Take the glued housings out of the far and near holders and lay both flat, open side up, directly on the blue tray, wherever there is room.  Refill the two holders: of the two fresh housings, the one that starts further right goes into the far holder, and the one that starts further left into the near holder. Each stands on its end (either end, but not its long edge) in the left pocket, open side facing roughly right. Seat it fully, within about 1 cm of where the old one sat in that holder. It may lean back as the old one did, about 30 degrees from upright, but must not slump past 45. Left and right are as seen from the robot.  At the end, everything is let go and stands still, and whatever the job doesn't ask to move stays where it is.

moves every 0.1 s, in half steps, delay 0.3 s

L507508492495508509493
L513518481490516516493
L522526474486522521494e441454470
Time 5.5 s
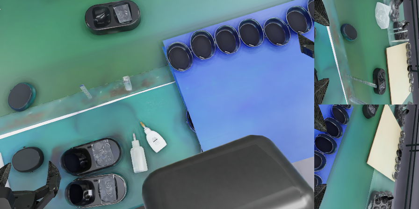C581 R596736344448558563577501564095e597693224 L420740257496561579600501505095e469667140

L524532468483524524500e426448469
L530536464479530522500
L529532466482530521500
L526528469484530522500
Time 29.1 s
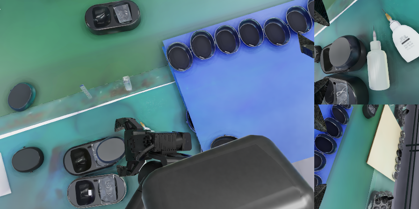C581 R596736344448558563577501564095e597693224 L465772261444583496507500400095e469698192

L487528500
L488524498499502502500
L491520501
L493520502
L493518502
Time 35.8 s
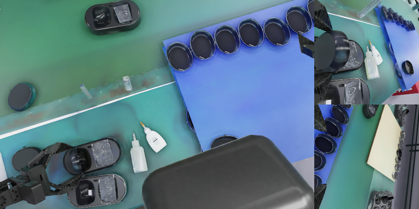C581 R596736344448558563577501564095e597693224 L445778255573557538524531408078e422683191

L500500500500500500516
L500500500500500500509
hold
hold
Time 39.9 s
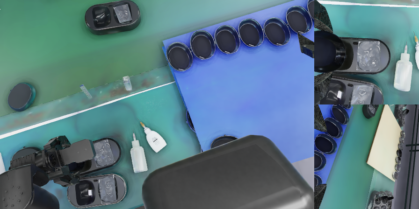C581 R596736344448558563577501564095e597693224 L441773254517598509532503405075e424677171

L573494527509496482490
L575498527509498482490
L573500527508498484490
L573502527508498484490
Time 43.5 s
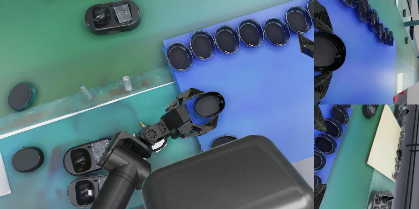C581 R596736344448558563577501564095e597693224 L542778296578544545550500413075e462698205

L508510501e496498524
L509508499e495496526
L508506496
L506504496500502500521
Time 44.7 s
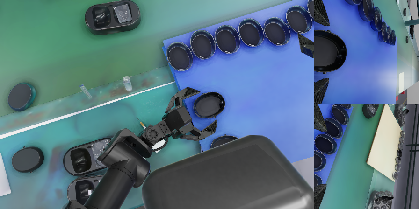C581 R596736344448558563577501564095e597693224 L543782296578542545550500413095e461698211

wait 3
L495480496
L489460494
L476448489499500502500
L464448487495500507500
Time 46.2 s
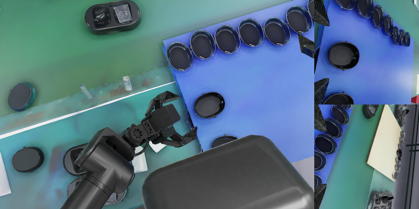C581 R596736344448558563577501564095e597693224 L522771288566565537549500413095e439693197

L431494490489500524500
L434492489489500524500
L434494489489500524500e483492511
L434494489489500524500
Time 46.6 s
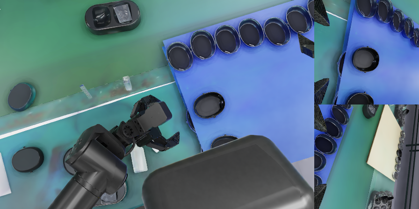C581 R596736344448558563577501564095e597693224 L508771284554579530549499413095e433691197

L435496487489500524500
L435496487489502524500
L435496487487502523500
L434496489489500524500
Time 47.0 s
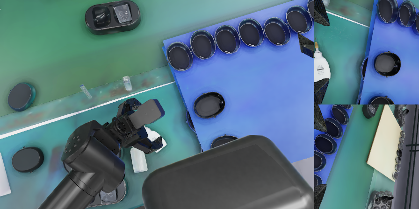C581 R596736344448558563577501564095e597693224 L494771280539589522550500413095e429688200

L431494490489500524500
L435496487487502523500
L431496490489502524500
L431496490489502524500
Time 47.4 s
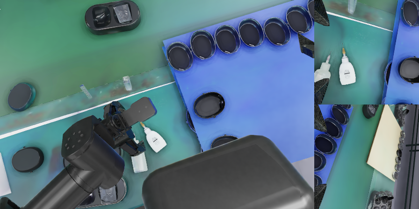C581 R596736344448558563577501564095e597693224 L480772276523596513550500413095e425686206

L428498487489500526500
L428498489489500526500
L430500487487502525500
L427500491489502526500
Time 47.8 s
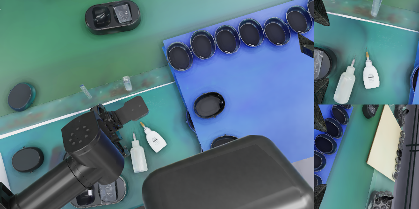C581 R596736344448558563577501564095e597693224 L466771272507600504549500413095e421682214

L427502491489500526500e501494522
L428502487487500525500e511508506
L435512474485500524500
L432514476485500524500
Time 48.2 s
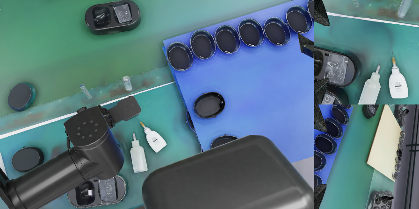C581 R596736344448558563577501564095e597693224 L452771270489599495549501413095e420679220

L430512481487500523500
L428508487489500526500
L429510485487500525500
L431512484487500525500
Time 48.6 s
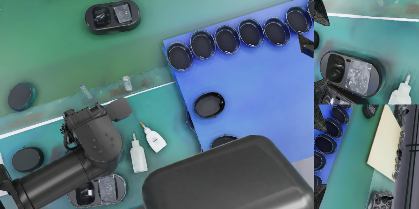C581 R596736344448558563577501564095e597693224 L438773264473595485549500413095e422680222

L428512487487500525500
L431514486487500525500
L431514486487500523500
L431514484487502523500
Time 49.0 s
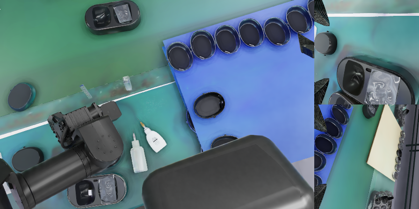C581 R596736344448558563577501564095e597693224 L425775260457587476549500413095e423680226

L458508493493500514500
L463508495493500512500
L459510496493500514500
L457510491492500516500
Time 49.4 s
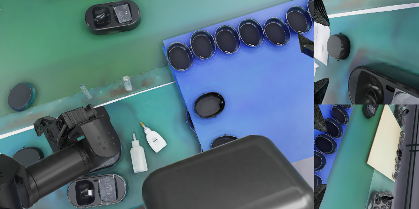C581 R596736344448558563577501564095e597693224 L412778257445577469549500413095e427681229

L477506494497500509500
L482506496497502508500e514512490
L481506495495500507500e516514491
L481508487494498506500
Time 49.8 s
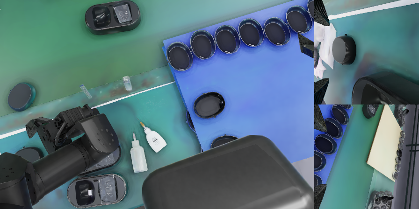C581 R596736344448558563577501564095e597693224 L406780256439572466549500413095e430683229

L483504494496498505500
L486504497498500506500
L487504500
L490504498499500504500
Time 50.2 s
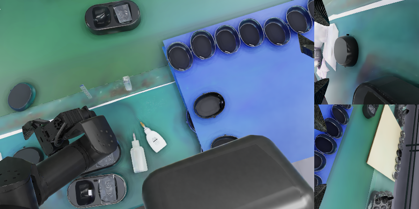C581 R596736344448558563577501564095e597693224 L402781254436568464549500413095e433685229

L488502498498500506500
L490502498
L494502498
hold
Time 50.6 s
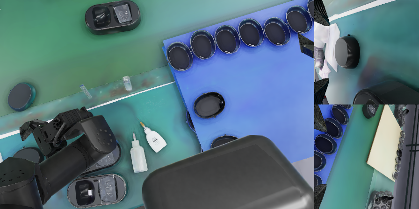C581 R596736344448558563577501564095e597693224 L400781254433565464549501413095e434685229

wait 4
L494516498
L491528495
L495524492
L496520492
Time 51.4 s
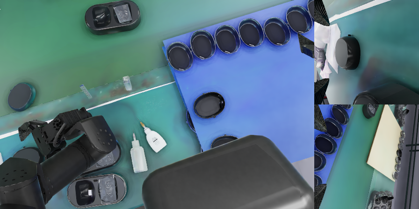C581 R596736344448558563577501564095e597693224 L399783254433565464548501412095e436686229

L495520496
L498518495
L498514495
L497512497
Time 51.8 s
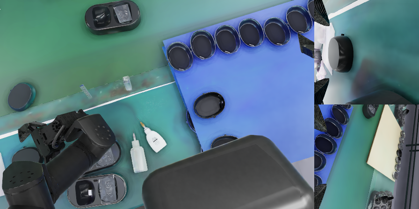C581 R596736344448558563577501564095e597693224 L397787253433565464548501412095e440688228

L497512497
L499512497
L499512496
L501506498498500499460
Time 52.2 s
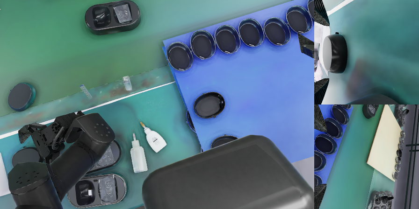C581 R596736344448558563577501564095e597693224 L396790252433565464548501412095e443689228

L501502498498500499460
L500500500500500500460e506504494
L499500502500500500460
L503502491498496499460
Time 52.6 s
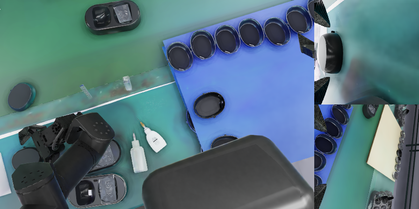C581 R596736344448558563577501564095e597693224 L396792252433564463548500412078e445690228

L503500497500498500460
L502500501500500500460
hold
hold
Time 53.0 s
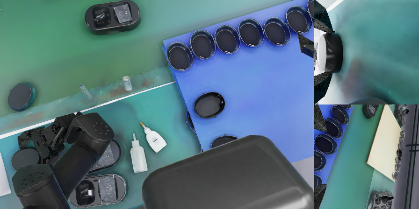C581 R596736344448558563577501564095e597693224 L396791252433564463549500413074e445690228

hold
hold
L500478500
L500456500
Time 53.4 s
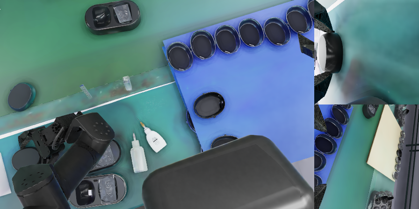C581 R596736344448558563577501564095e597693224 L396791252433564463548500412074e444690228

L506444502504502489490
L519440500506504479490
L526444492507504469490
L536454490507502462490
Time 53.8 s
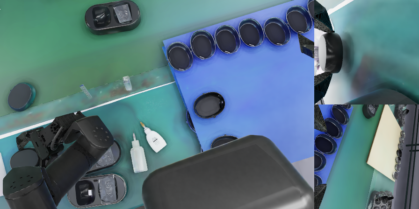C581 R596736344448558563577501564095e597693224 L397785251435566462549498413074e435687224

L538462488508502460490
L540468489508502460490
L540476483508502460490
L538478484507502462490
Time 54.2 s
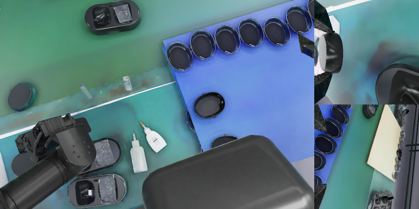C581 R596736344448558563577501564095e597693224 L404775248453582466547490412074e416676215

L538482484507502462490
L537486486510502461490
L535488485509502463490
L534490483509502463490
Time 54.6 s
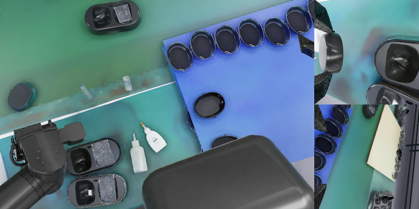C581 R596736344448558563577501564095e597693224 L412772244478593470541481411074e406667203

L534494483511502464490
L530494483510500465490
L530496481508502465490
L528498480508502465490
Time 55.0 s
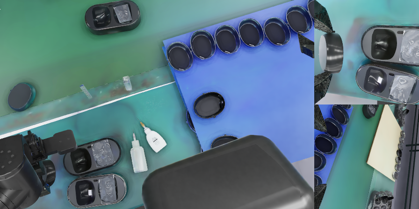C581 R596736344448558563577501564095e597693224 L421770241505597477534477409074e400658193

L525500479508500465490
L526502480510500465490
L525502477510500465490
L528502476508502465490
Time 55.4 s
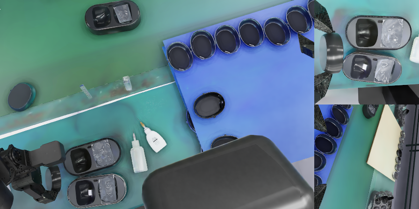C581 R596736344448558563577501564095e597693224 L430770238532593483525475407074e397650188

L525504477510500465490e512522485
L532504477510500465490e518534485
L518504481503498480490
L514504486504498482490
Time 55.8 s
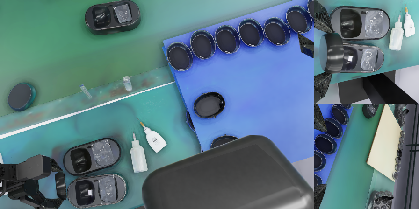C581 R596736344448558563577501564095e597693224 L436769235555583491517478404074e398649185

L520498492508500477490
L518504485506500479490
L511504493502500488490
L508504495503500491490
